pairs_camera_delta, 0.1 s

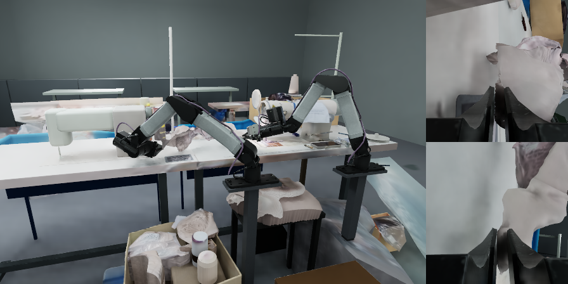R 158 -27 1301, -91 21 36, -19 -98 8, 9. L -257 25 1255, 22 -14 96, 32 -92 -21, 9. Camera 438, 0 -96 -29

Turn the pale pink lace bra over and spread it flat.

R: position x=+6 y=-14 z=+3 rotation rx=+6.4 ry=-11.7 rz=-4.2 grip=-9 | L: position x=-1 y=-21 z=-6 rotation rx=+2.9 ry=+0.3 rz=+1.2 grip=-9
